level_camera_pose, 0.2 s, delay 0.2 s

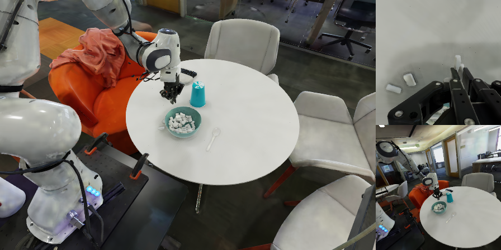R -72 686 740, 0 100 -3, 78 2 62, 12. Camera 756, 0 76 65, 100 0 0
R482671435500600497578502562012

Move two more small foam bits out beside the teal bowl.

R484679437500600500579500562000
